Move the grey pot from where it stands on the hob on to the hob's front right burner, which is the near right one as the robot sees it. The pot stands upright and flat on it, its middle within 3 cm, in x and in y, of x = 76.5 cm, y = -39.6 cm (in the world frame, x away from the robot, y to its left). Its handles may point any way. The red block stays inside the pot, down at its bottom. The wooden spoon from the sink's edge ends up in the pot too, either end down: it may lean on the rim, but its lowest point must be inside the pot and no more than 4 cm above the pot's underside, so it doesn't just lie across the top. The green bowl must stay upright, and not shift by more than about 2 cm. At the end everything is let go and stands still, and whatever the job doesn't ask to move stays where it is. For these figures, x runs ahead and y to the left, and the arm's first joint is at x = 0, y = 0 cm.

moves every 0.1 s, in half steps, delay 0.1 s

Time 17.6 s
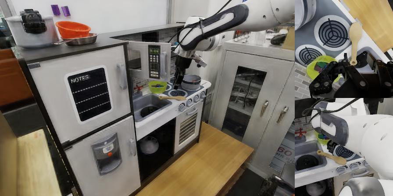C529 R533600450476597502492500400050e608508350

hold
R503502505
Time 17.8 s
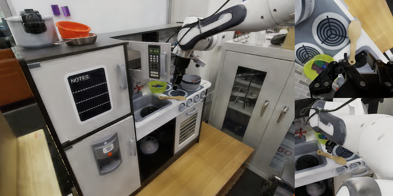C529 R531600450477597501493499400050e607508350

R505502504
hold
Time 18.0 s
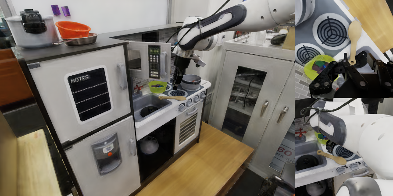C529 R532600450477597501493499400050e607508350

hold
hold
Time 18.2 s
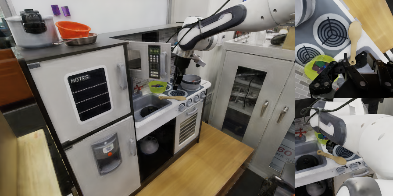C529 R532601450477597501493499400050e607508350

hold
R493528502
R487548500
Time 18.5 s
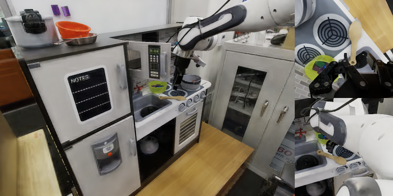C529 R532601450477597501493499400050e607509350

R486556501
R493530502
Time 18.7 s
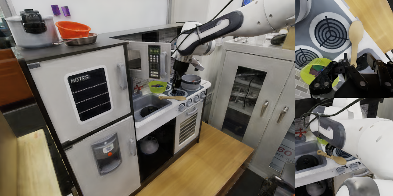C529 R530607450477597501493499400050e606511351

R496516502501498498500
R494518501
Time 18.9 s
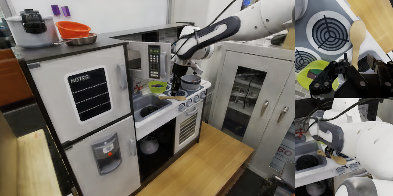C529 R530610450477597501493499400050e606513352

R493526499
R496520502
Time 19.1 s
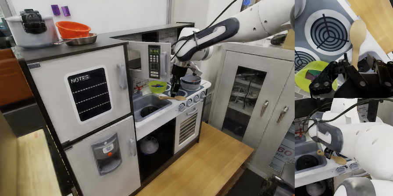C529 R529612450478598501494500400050e605514353

R499512502
R497512500
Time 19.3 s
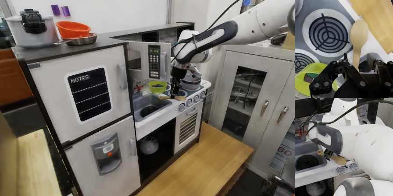C529 R529614450478597501494500400050e605515353

R496514502
R496516502
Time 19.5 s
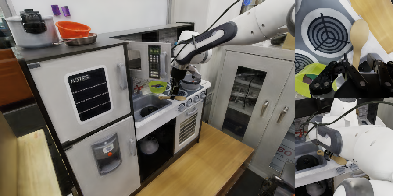C529 R528616450478597501494500400050e605515353

R497510503
R499504502
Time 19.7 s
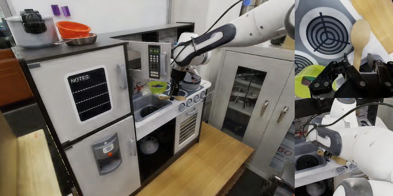C529 R528617450478597501494500400050e604516354

hold
hold
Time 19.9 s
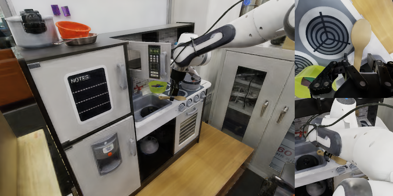C529 R528618450478597501494500400050e604517354

hold
R501500498500500500460
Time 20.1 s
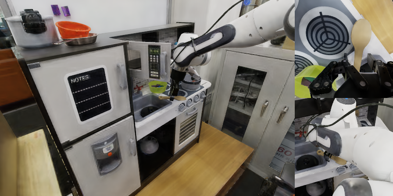C529 R528618450478597501494500400050e604517354

R501500498500500500460
R501498498500500500460
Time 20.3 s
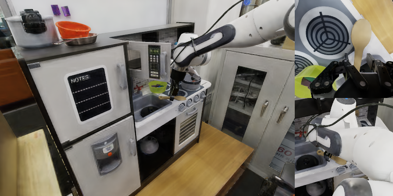C529 R528618450478597501494500400042e604517354

R500498500500500500463
R500500500500500500473
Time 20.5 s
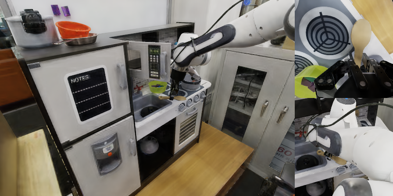C529 R528617450478598501494500400023e604517354

R498502499500500500481
R498500499500500500481
